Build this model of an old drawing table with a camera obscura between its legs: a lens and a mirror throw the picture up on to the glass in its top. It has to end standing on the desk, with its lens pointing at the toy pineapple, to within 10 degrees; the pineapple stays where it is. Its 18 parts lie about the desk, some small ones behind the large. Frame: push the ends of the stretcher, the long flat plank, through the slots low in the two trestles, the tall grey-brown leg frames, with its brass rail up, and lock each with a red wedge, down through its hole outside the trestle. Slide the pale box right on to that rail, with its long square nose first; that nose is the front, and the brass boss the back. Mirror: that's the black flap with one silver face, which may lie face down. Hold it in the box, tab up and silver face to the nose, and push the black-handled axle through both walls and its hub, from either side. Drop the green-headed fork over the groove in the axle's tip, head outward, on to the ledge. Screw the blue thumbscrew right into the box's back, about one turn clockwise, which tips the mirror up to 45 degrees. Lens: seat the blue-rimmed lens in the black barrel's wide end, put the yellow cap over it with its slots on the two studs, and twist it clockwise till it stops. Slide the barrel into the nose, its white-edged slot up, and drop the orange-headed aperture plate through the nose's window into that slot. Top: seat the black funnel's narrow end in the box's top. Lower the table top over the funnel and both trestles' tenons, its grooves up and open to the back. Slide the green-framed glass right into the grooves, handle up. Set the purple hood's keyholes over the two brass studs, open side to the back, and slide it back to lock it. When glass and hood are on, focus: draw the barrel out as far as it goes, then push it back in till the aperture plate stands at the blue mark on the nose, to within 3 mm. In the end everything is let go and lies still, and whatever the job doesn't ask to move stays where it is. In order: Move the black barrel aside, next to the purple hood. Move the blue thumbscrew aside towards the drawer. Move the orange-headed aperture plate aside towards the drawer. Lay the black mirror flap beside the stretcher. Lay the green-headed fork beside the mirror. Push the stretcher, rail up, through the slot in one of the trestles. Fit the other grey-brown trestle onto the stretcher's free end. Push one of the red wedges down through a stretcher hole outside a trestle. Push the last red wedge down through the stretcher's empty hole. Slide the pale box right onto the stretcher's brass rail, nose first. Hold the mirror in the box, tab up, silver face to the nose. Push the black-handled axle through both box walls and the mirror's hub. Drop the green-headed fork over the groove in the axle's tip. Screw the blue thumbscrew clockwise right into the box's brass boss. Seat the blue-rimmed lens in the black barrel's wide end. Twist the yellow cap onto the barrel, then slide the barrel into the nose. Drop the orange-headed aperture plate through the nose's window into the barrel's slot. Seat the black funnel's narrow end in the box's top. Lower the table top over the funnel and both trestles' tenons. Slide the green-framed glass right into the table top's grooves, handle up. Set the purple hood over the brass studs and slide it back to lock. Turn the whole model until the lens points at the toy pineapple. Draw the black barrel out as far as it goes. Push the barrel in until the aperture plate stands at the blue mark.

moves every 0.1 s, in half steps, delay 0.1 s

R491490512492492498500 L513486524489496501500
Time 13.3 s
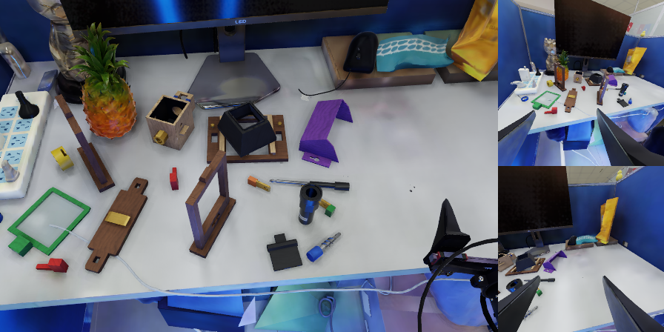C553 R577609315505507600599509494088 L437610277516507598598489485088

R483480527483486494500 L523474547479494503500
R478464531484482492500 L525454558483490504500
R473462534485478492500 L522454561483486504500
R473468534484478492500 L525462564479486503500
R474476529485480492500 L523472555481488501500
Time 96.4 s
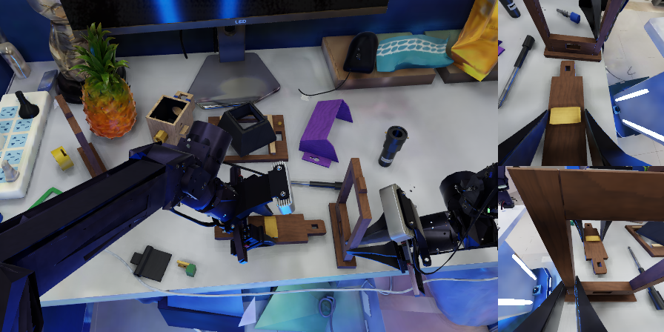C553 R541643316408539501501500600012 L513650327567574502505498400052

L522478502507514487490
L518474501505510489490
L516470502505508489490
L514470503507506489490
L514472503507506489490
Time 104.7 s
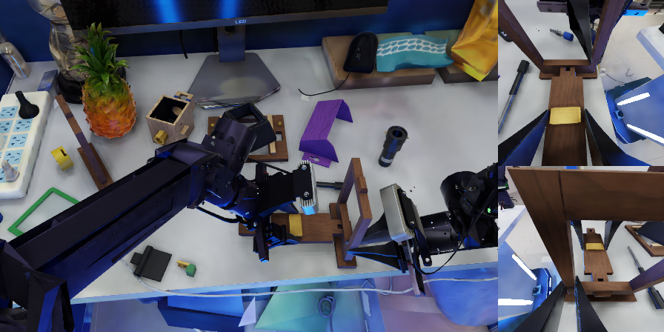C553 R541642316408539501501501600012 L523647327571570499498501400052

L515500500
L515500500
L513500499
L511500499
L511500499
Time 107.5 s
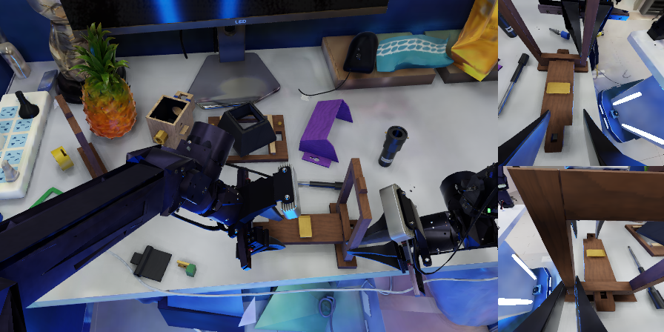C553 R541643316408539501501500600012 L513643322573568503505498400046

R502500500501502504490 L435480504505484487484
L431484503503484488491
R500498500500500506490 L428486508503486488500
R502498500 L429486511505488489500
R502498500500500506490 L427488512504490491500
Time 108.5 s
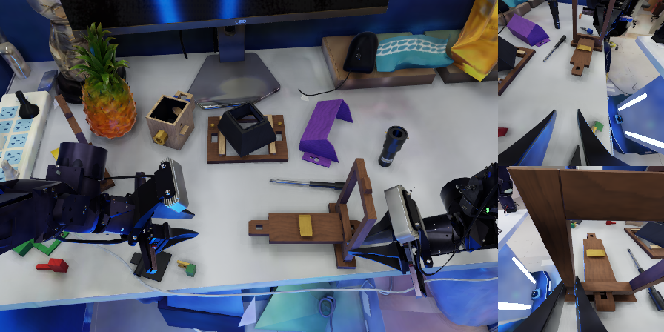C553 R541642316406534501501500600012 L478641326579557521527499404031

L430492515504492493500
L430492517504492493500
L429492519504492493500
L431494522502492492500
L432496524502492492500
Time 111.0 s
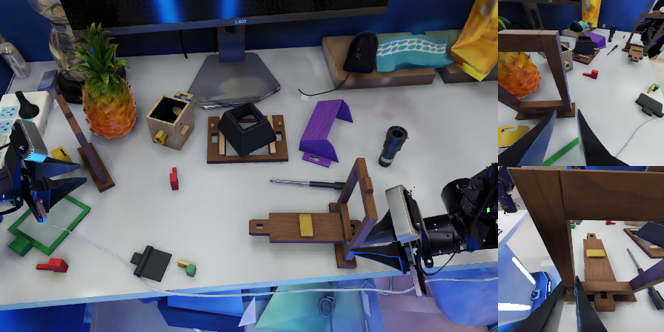C553 R542642316406533501501500600012 L431639351577539551555501416031

L497496503
hold
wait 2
L510502509
L519506513500502498500
L528510513
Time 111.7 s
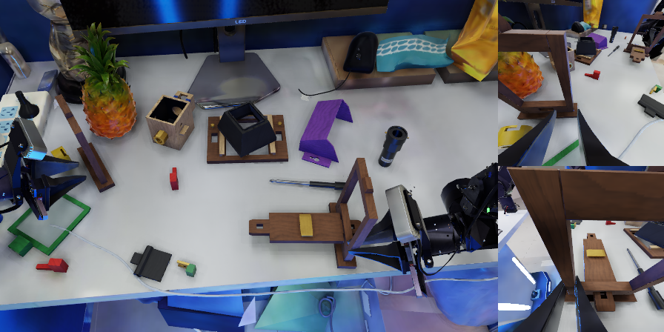C553 R542642316406533501501500600012 L431640352577539551555501417031

L524508510
L518506511
L510506509
L510506509
L510506511
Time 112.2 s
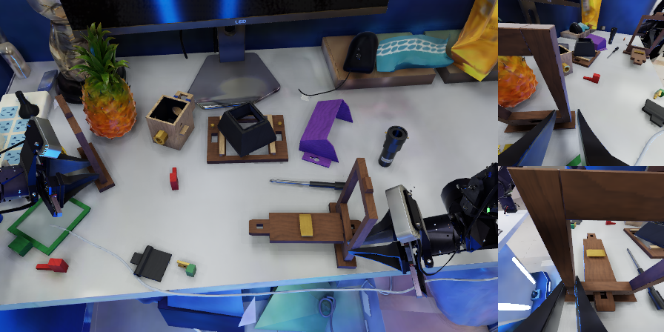C553 R542642316406533501501500600012 L436641354578538550554500416031

L512508511
L510508509
L504506507500498502469
L501504504500498502469
L499504504500498502482
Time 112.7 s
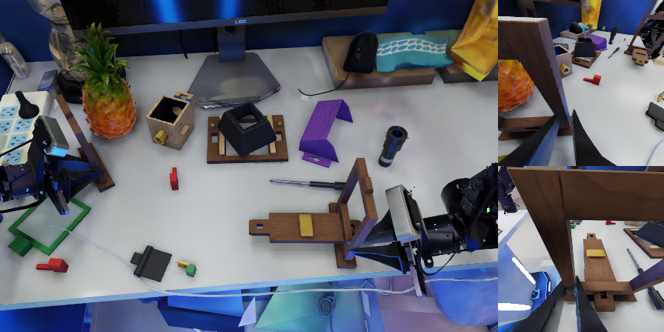C553 R542642316406533501501500600012 L437641355578537550554500416012

L500504502500498502489
L500504502500498502489
L500504502500500502489
hold
hold
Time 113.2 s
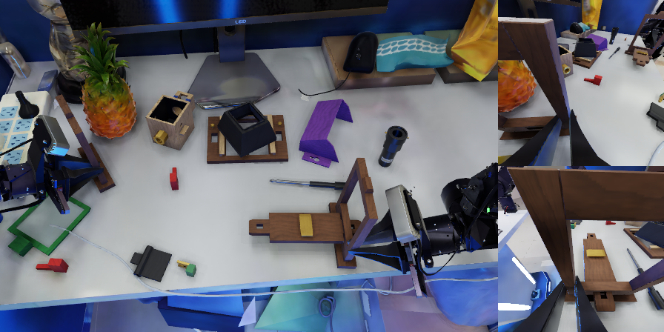C553 R542642316406533501501500600012 L437641355578538550554500416012

hold
hold
hold
hold
L503478497
L505454495500502500490
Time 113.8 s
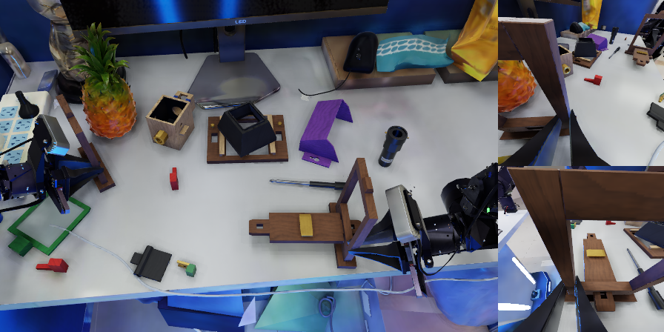C553 R542642316406533501501500600012 L437641355577539550555499416012

L535434476500514500490
L564414459505528497490
L582418455511532497490
L584432455512528493490
L573448457511524490490
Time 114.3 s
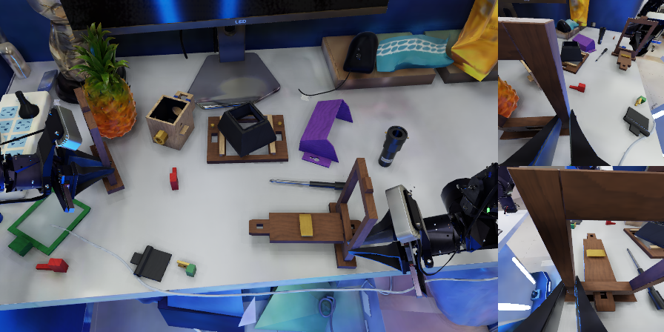C553 R542642316406533501501500600012 L449633348581543539544498410012

L571456456509522490490
L573456457509520490490
L575456457509520490490
L576460460511520490490
L574464461511518490490
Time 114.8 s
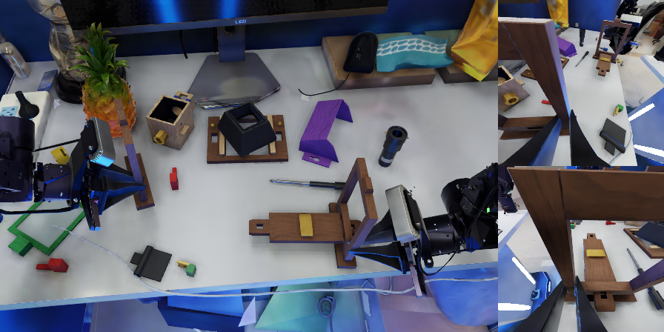C553 R542642316406533501501500600012 L464632338586543528532497405012

L572468461509518490490
L570472462509518490490
L570476462509518490490
L570478462509516490490
L571482462509518490490
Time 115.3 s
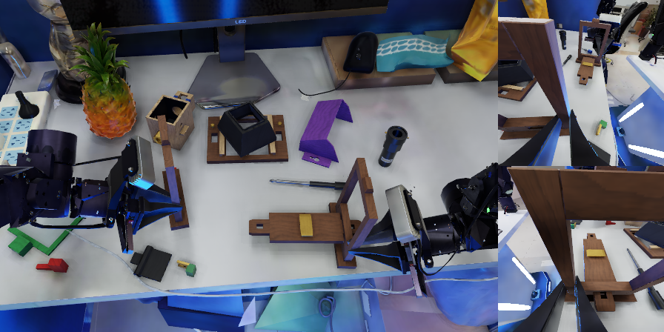C553 R542642316406533501501500600012 L480633328589542518521496402012

L569484464510518492490
L567488465508518492490
L543484478508512492490
L535486484509512490490
L531492485508514492490
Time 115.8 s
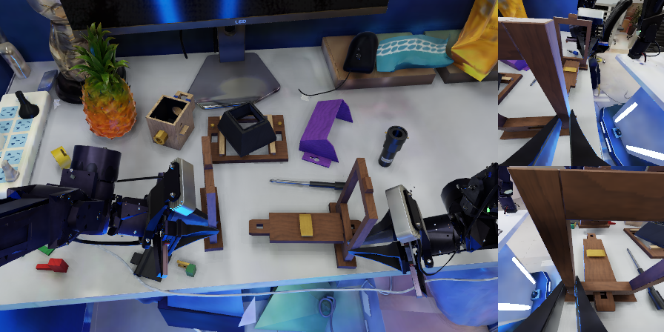C553 R542642316406533501501500600012 L492636320590542510512498401012

L538498481506516491490
L536496480506516491490
L523486489507510489490
L518484494507510489490
L516486494507510489490
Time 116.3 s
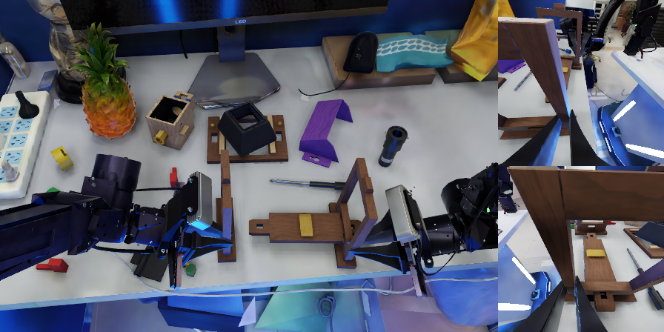C553 R542642316406533501501500600012 L497640318590543504506498400012

L519488490505512489490
L519486490505512489490
L519484490505512489490
L518486488503512488490
L516486487503510488490
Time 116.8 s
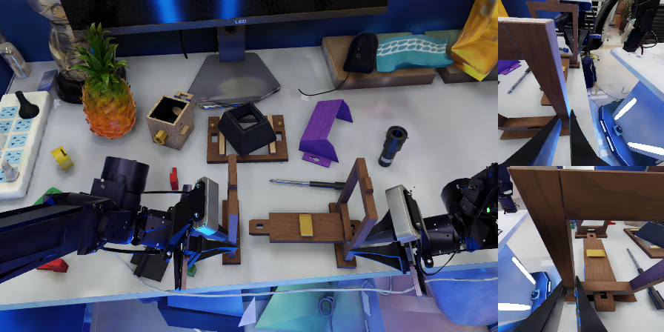C553 R542642316406533501501500600012 L499642317591542502502500400012

L513484491501508490490
L511484490501506490490
L508484492502506492490
L508484492502506492490
L508484492500506492490
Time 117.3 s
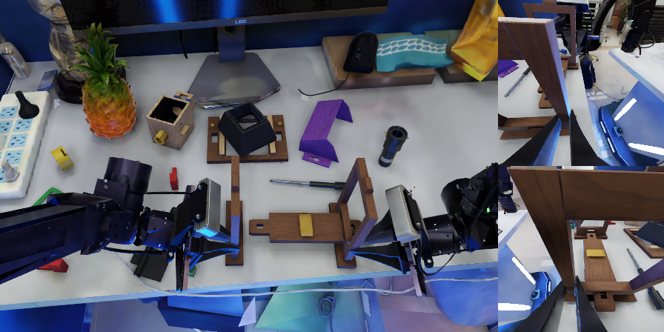C553 R542642316406533501501500600012 L499642316591541501501500400012

L508484494500504492490
L505486497502504492490
L502488500501502494490
L501492502
L500494502
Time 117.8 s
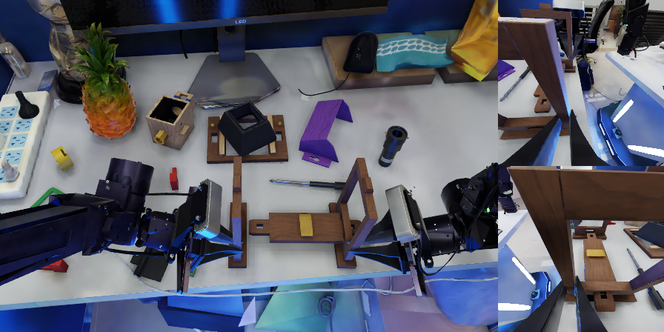C553 R542642316406533501501500600012 L500640315592539498498499400012

L499496504
L500496502
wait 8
L504502501
L508502502
L512504501
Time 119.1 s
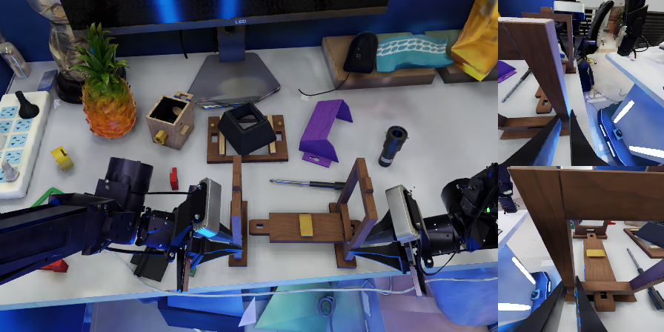C553 R542642316406533501501500600012 L500640316593538499499500400012

L515510498
L511510497
L505512497
L500512498
L500512498
